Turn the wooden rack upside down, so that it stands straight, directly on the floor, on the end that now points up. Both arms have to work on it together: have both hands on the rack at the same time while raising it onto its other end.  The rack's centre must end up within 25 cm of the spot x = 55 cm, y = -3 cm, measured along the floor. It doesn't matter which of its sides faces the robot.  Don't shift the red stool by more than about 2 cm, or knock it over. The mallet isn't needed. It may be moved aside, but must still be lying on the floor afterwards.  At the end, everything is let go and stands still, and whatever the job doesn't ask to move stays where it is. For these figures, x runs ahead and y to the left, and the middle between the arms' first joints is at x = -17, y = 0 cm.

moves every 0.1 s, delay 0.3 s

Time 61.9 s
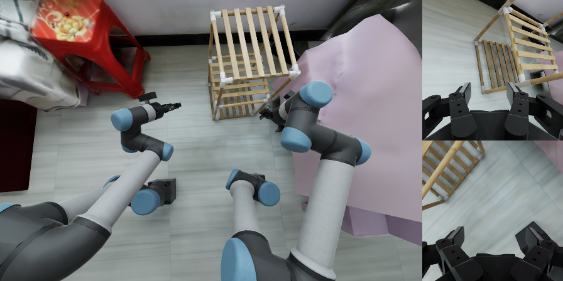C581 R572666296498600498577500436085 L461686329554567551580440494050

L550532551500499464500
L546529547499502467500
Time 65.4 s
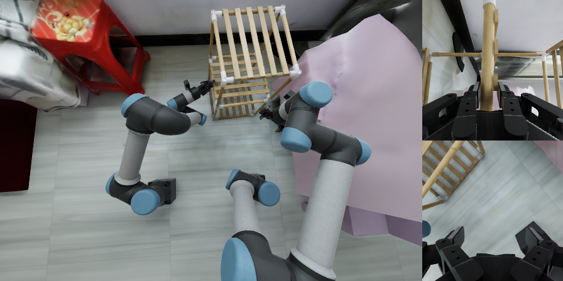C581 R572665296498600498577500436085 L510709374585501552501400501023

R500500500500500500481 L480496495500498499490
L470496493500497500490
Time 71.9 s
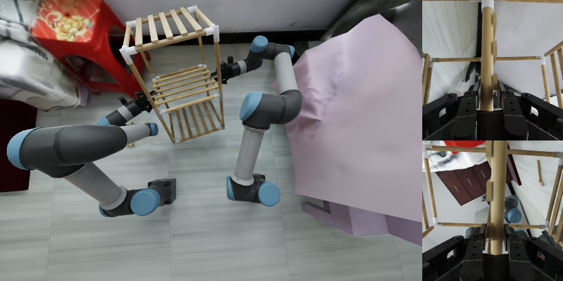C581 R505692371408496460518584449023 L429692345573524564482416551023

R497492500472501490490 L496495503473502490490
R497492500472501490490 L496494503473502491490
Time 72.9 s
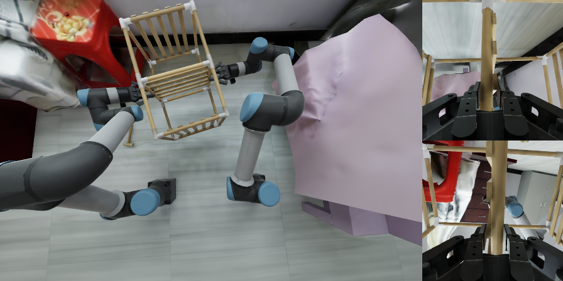C581 R502689372405493469530509405023 L425690347585543530470492595023

R496491502472500491490 L495491503473500491490
R496491501472500490490 L496493503473500491490
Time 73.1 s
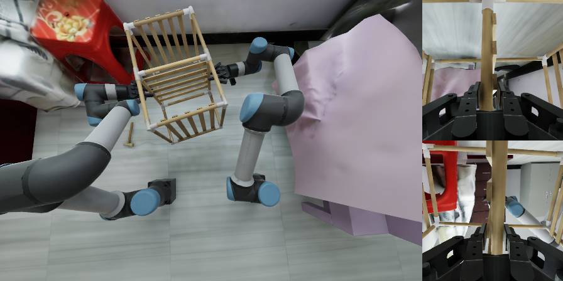C581 R501688372405492471530490405023 L424690347587543522470512595023

R496491501472500490490 L495494503473500490490
R496492501472500491490 L496494503472500490490
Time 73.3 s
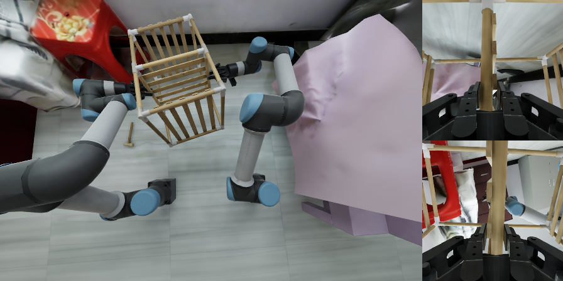C581 R500687372404493472529471409023 L423688347590542514471530591023

R496493501472500491490 L496494503472500490490
R496494501472500491490 L496496503472500491490
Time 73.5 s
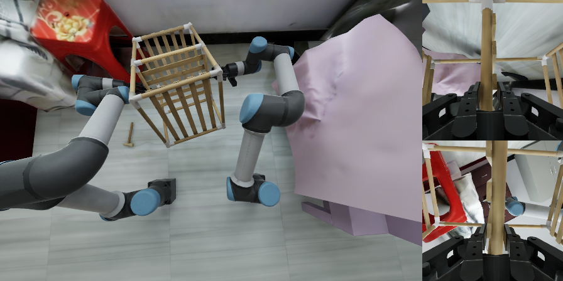C581 R499686373404494474526453416023 L423688347592538507474548584023

R496494501472500490490 L496497503473500491490
R497498501472500491490 L496501503473500491490
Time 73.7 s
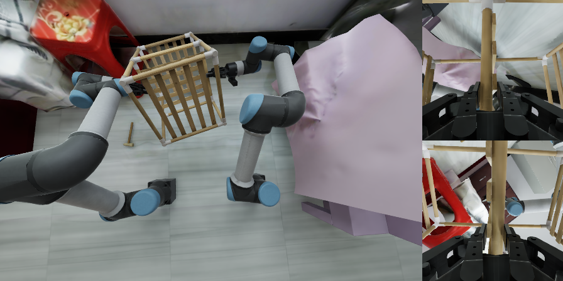C581 R498686373403494475523437426023 L422687347594533500477564573023

R497501501472500491490 L497504503472499491490
R498510500474500491490 L497512503473499491490
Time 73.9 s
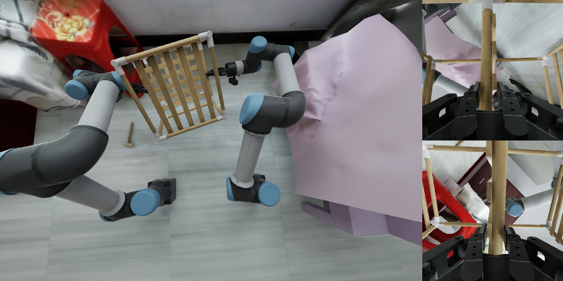C581 R497686374403496476518420443023 L421686347596526493482580557023

R498516500475500491490 L497518503475499491490
R498521500478500492490 L497524503479500492490
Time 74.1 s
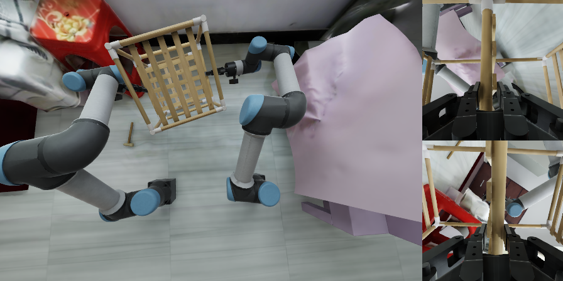C581 R497686374403497477513410458023 L420687348598519489487590541023

R498522500481500494490 L497525503481500494490
R499523500485500495490 L498524502485500495490
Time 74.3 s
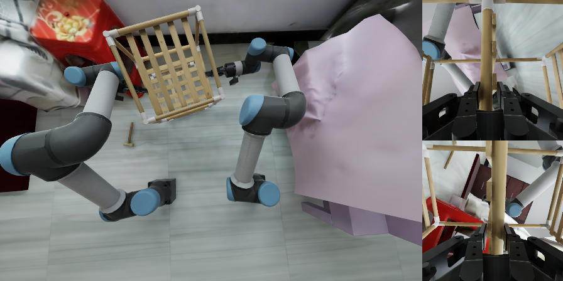C581 R496690374403499477508404474023 L420690348598511487492596525023

R499523500488500496490 L498522502488500496490
R499518500491500497490 L499518502492500497490
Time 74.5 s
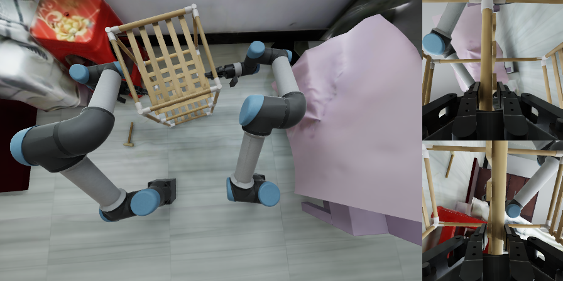C581 R496694374403500477504401486023 L420695348599506486496599513023

R500515499494500498490 L499514502495500499490
R500509499 L500509501
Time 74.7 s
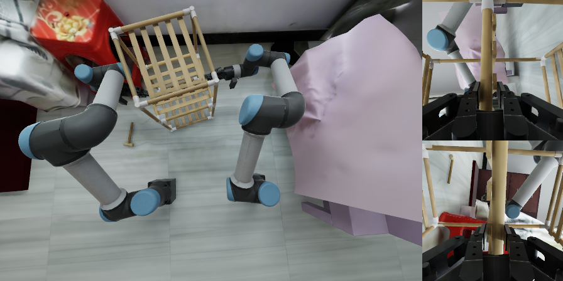C581 R496697374403500477502400493023 L419698348599503485498600506023

R500507499 L500506501
R500504500 L500504501
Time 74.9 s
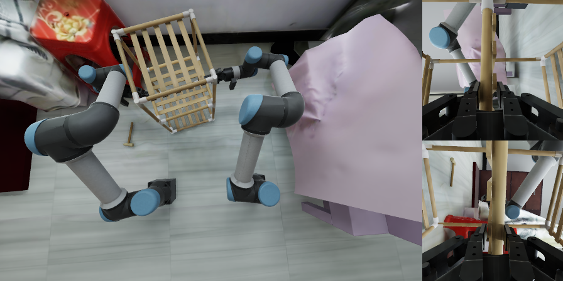C581 R496701374403501477500400499023 L419702349599500485500600501023

R500503500 L500503501
R500502499
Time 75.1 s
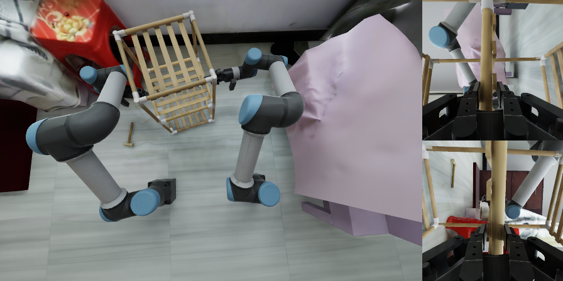C581 R496702374403501477499400499023 L419703349599500485500600500023

hold
hold
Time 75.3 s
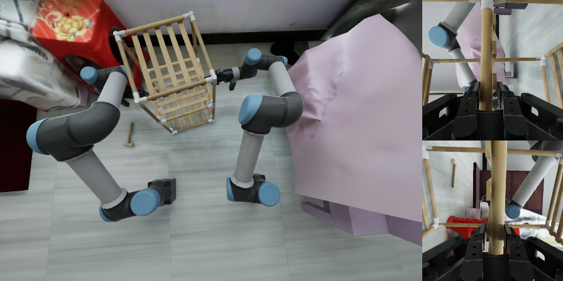C581 R496702374403501477499400499023 L419704349599500485500600500023

hold
hold
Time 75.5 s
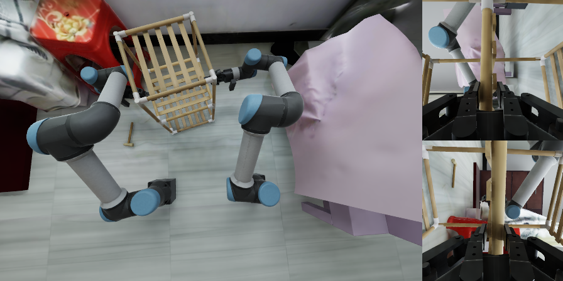C581 R496703374403501477499400499023 L419704349599500485500600500023

R500500500500500500540 L500500500500499500540
R500500500500500500540 L500500500500499500540
R500500500500500500540 L500500500500500500540
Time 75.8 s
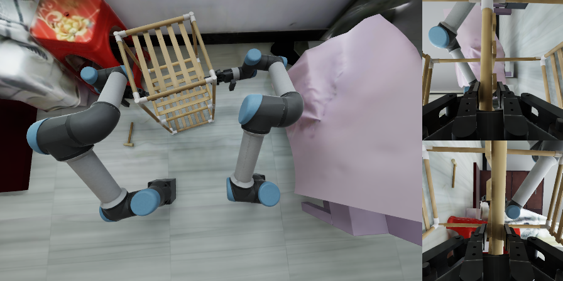C581 R496703374403501477499400500023 L419704349599500485500600500023

R500501500500500500540 L500500500500500500540
R503500501500500500540 L496500498500500500540
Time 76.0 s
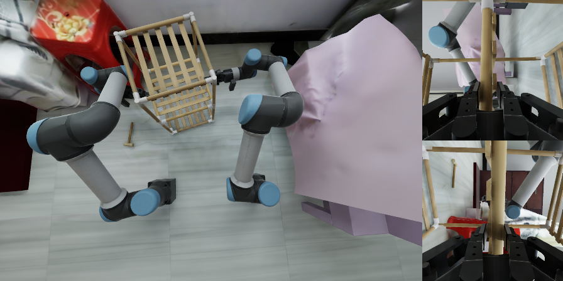C581 R496703374403501477499400500028 L419704349599500486500600500028

R507500502500500500527 L492501497500500500528
R515499505500500500514 L481498493500500500517
